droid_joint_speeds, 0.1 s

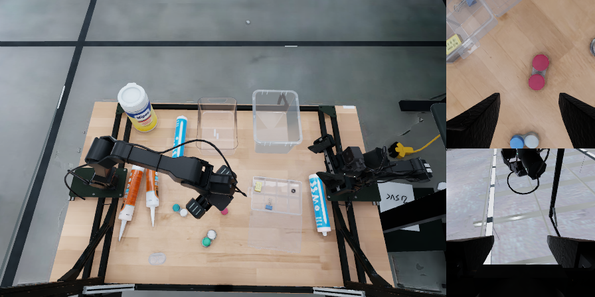R joints 6 0 1 31 1 5, -13 -258 326, -5 85 53, -99 -13 10, 80. L joints -10 111 96 -57 -2 33, -81 28 144, -5 -30 -95, -73 67 -17, 48. Camera -289 9 1040, 40 0 -92, 1 -100 0

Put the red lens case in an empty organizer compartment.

[0.00, 0.00, 0.00, 0.00, 0.00, 0.00, 0.00, -0.05, 0.54, 0.47, -0.27, 0.02, 0.14, 0.41]
